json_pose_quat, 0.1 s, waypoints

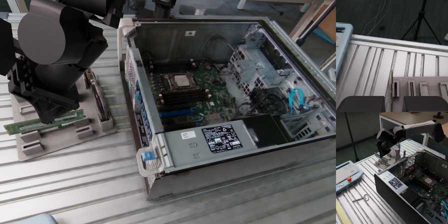R 600 -31 111, 55 -46 -70, -70 -71 -7, 0. Camera 751 198 476, -60 -5 -80, -32 93 18
{"arm": {"position": [0.600, -0.031, 0.111], "rotation": [0.116, 0.848, -0.360, 0.371], "gripper": 0.000}}

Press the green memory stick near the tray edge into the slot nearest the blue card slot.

{"arm": {"position": [0.599, -0.032, 0.108], "rotation": [0.119, 0.850, -0.359, 0.366]}}
